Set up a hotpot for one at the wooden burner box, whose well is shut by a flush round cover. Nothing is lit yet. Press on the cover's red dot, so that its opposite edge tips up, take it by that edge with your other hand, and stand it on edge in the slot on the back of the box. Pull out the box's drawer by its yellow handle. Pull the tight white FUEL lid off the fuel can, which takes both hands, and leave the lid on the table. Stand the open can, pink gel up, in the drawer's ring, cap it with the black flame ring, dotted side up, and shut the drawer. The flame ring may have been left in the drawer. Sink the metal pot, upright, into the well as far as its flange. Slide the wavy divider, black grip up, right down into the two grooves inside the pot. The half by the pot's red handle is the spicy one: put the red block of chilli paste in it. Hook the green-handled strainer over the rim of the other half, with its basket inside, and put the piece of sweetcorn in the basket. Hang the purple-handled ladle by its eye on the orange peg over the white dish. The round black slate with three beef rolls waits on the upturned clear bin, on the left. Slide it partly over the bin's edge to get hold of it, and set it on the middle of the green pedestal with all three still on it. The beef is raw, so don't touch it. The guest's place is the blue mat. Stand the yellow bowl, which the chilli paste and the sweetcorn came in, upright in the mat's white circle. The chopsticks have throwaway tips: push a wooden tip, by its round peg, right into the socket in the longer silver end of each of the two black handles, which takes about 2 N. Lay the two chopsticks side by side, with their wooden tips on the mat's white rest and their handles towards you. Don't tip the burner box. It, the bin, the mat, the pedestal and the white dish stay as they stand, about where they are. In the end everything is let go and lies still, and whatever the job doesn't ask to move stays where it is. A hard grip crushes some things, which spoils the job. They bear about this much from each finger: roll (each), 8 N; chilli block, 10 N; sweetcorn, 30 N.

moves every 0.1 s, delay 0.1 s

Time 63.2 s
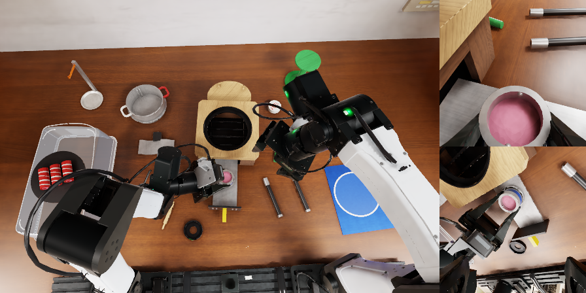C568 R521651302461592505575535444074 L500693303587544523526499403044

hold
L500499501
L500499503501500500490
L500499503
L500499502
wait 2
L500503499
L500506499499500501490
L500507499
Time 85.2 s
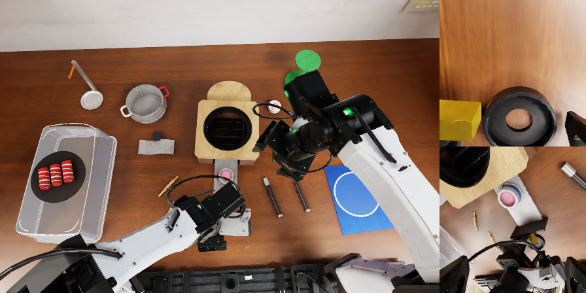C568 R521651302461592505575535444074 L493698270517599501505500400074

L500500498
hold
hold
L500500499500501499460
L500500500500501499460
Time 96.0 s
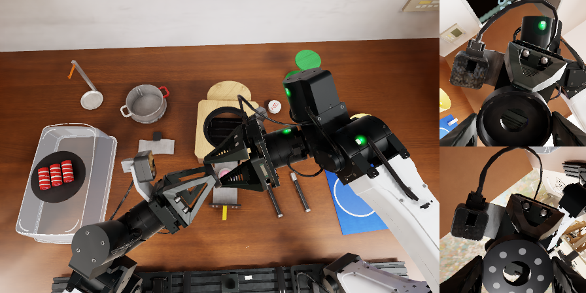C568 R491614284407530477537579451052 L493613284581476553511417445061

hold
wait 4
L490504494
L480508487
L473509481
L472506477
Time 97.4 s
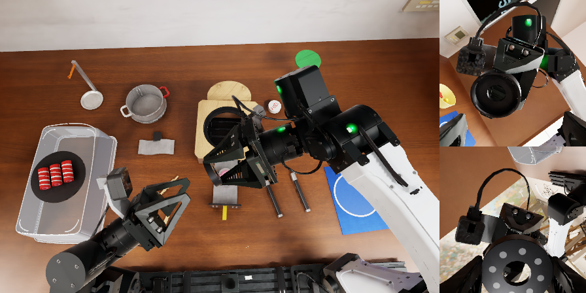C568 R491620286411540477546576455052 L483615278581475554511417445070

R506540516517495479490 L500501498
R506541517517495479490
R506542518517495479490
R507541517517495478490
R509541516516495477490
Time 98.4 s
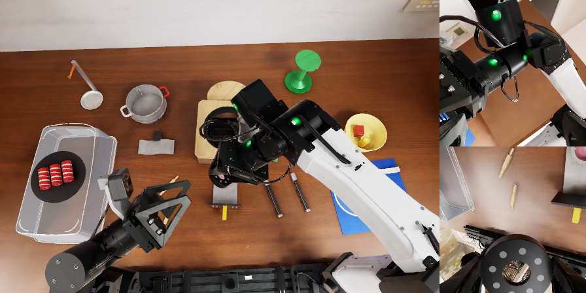C568 R495648292445583488583553484052 L483616277582476553511417445070

R514547518514496475490
R515547517514496474490
R516546517514496474490
R515545518514496474490
R515544519513496475490
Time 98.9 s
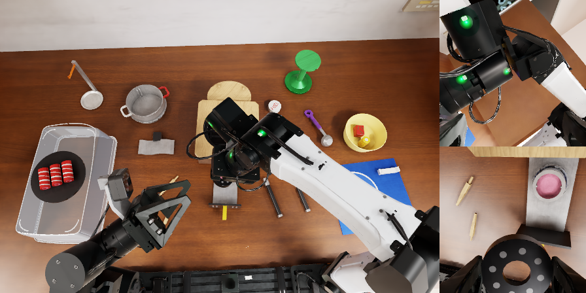C568 R497664297472596502596528498052 L483616277582476553511417445070

R514533515510497480490
R514529514509498482490
R512525513509498484490
R510526512508498485490
R511525510507498486490
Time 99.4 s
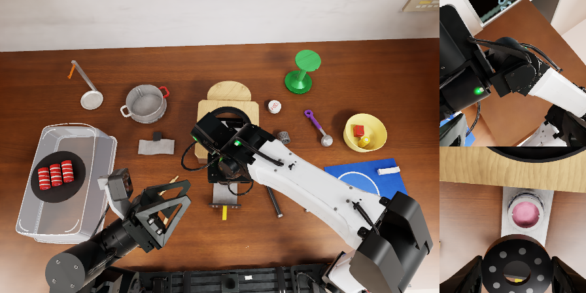C568 R499674301489599513599510503052 L483616277581476553511417445070

R510520508505498489490
R509517507504499491490
R507516507503499492490
R506517506503499493490
R506518505503499493490
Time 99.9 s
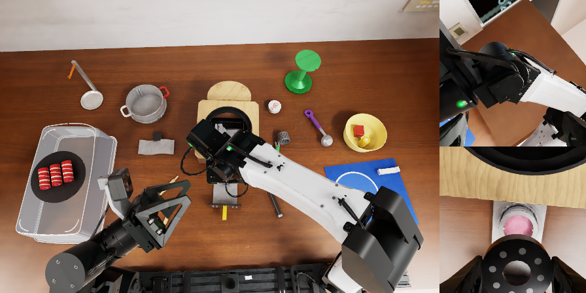C568 R500678303495598519600504505052 L483616277581476553511417445070

R507518505503499493490
R507516504502499494490
R507513503501499494490
R507511503501499494490
R507510503501499494490
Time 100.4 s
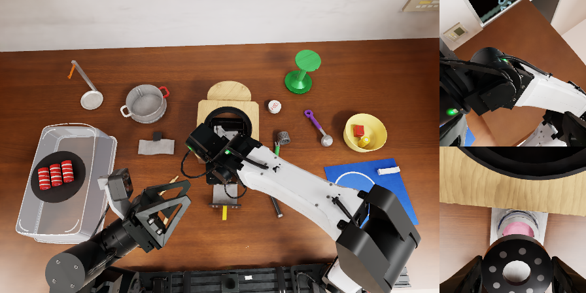C568 R500680304496598521600503505052 L483616277581476553511417445070

R506510503501499494490
R506510502500499494490
R505508502500499495490
R504504501
R502501501
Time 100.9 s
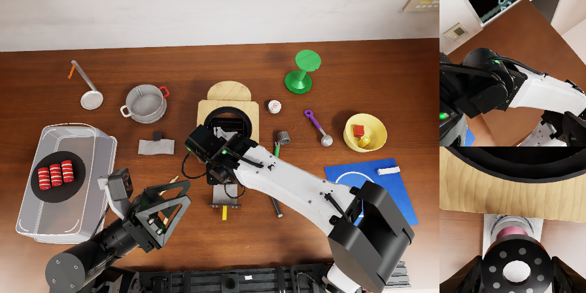C568 R501683304500598521600499506052 L483616277581476553511417445070

hold
hold
hold
hold
R498504502
R495507504
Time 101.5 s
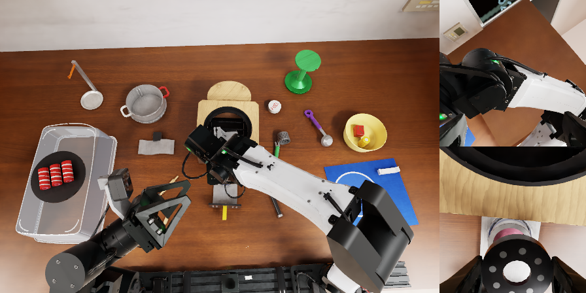C568 R501683305501598522600497506052 L483616277581476553511417445070

R494508506
R492506507
R492503507501500502490
R493502506501500501490
R493503506
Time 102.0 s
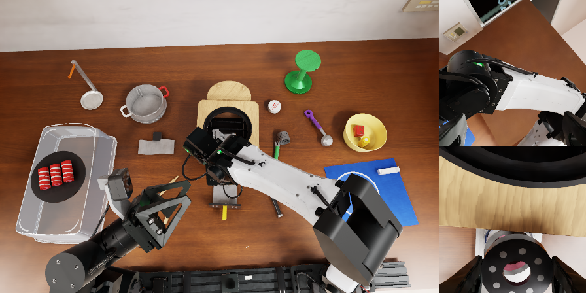C568 R501688305504598519600495506052 L483616277581476553511417445070

R492503506501500501490
R492499507
R493498506
R493498505
R493498505
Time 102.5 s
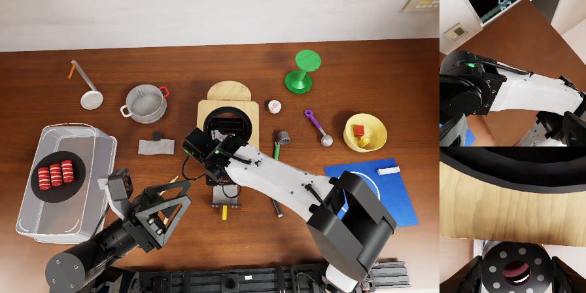C568 R501689305505598519600493507052 L483616277581476553511417445070

R493498505
R493498505
R494498504
R496498503
R497498502
R498498501
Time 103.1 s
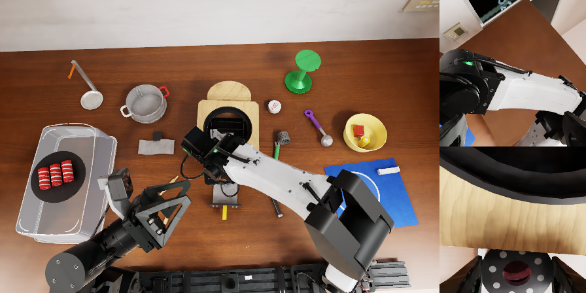C568 R500690306505598519600494506052 L483616277581476553511417445070

R498497501
R498497501
R498498500
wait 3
R500500499
R500501499
R501502499
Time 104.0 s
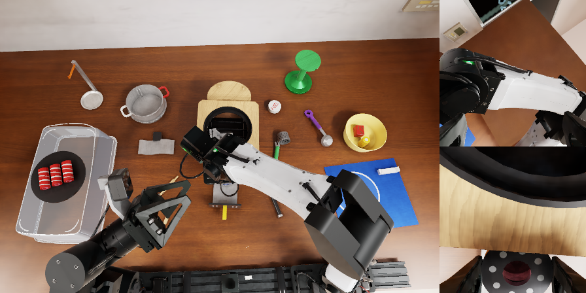C568 R499689306504598520600495507052 L483616277582476553511417445070

R502503499499501499490
R504504497
R505505496497500497490
R506506495497500497490
R506507495497500497490
R505506496498501497490
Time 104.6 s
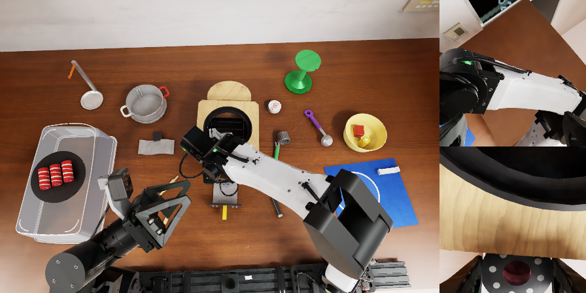C568 R499690306503598520600495507052 L483616277582476553511417445070

R506506496498501497490
R506505496498501497490
R505505496498500497490
R505505497498500497490
R505505497498500497490
R505505497498500498490
R504504497
R503502499
R502501499
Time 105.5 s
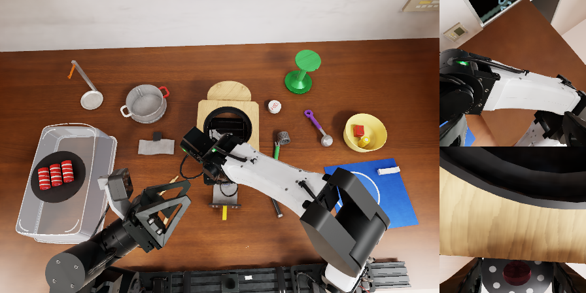C568 R500691306505598518600494507052 L483616277581476553511417445070

R502501499
R502501499
R502501499
R502501499
R502501499
R502501499
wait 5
R500499500500500500515 L496506511499501506500
R500499500500500500515 L491513523497502513500
R500499500500500500513 L490514530500504519491
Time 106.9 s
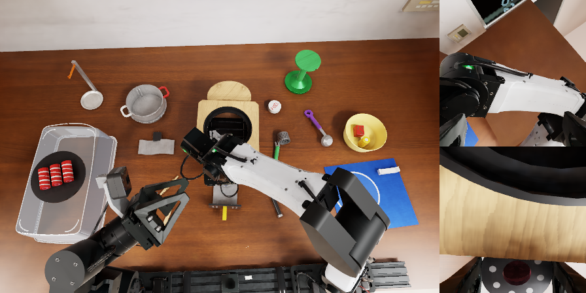C568 R500691305505598518600493507053 L482616278581477554513417446070

L492505526507508523491
L494500521512509524495
L494500521514509523500
L493501522514508522494
L492502525513507522494
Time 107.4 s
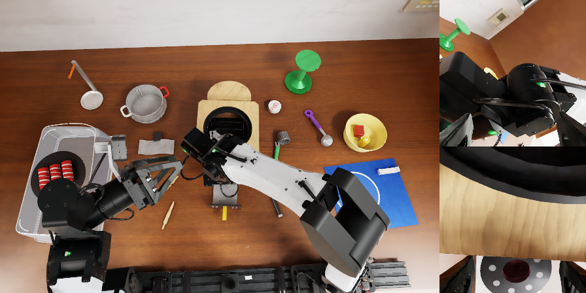C568 R500691305505598517600493507066 L475627295584506554535418454060

L490504528512505522500
L488505532513504523500
L490501527513503519500
L490504529511503520492
L489510532507503521492
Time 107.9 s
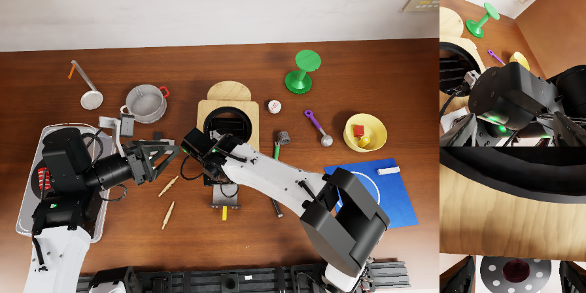C568 R500691305506598517600493507066 L471635305583527549550427455054

L489510531506503519500
R496485503503501502500 L489513531505503520500
R491471506505501505500 L489515531503504522500
R489467509506501506500 L491512528503504519500
R489462499507502507492 L491512527503504518493
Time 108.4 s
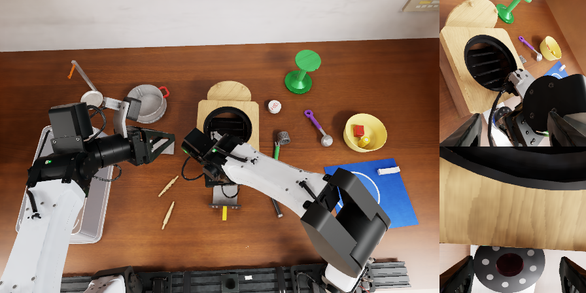C568 R501690304507598516599492507066 L466644315576547545565437457049

R493464483507502506492 L493510525503504517493
R497466470506503504500 L492512528502504518500
R500476474505504502500 L495509522502503514500
R503489472505506501489 L494509523501503514500
R504498468506507501489 L494509524500503515500
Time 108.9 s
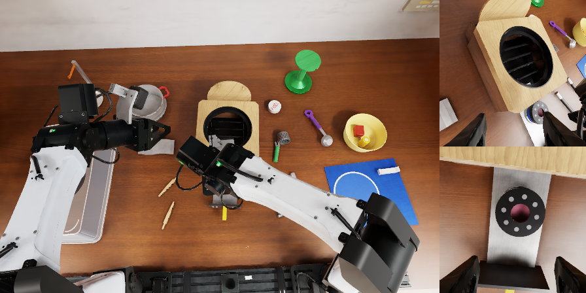C568 R499678296502598521600497507056 L462651323566563541574449457042

R505501460506507501495 L493511529500504516500
R502497472507507502500 L495509523501503514500
R501505478507508502492 L494511524501503515492
R502515479507508501492 L493512527500503516492
R504522475507507500500 L492514531499504517500
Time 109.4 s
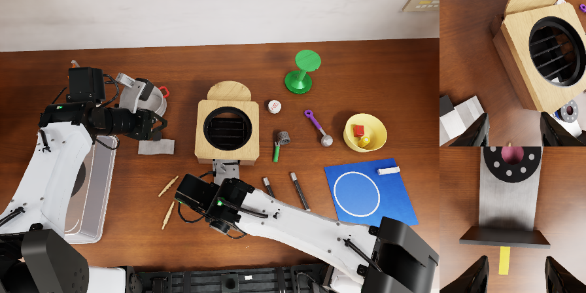C568 R502681282504597524600495504042 L458657330556575536581461457036

R502523489507507501500 L490518534498504520500
R499523504507507503500 L488520537499504522500
R499517510506506503500 L491515531500503518500
R500513521507504501500 L489517530499503519492
R498508533509503501500 L488519533498503521492
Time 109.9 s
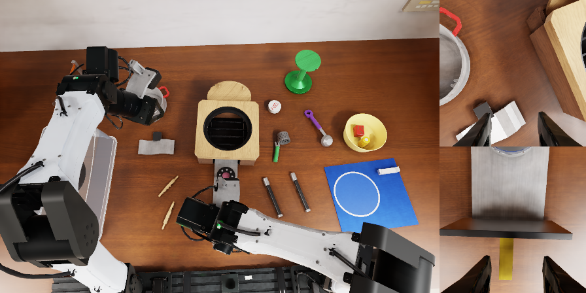C568 R501690278502596528600498500040 L453665341539587530587477456033

R499505531508502501500 L491515529499503518500
R503503534508501498500 L491521526497503519500
R503502539509500498500 L489525525496503519500
R503501546511500498500 L493526526498503515500
R502498549512500498500 L496526520499502511500
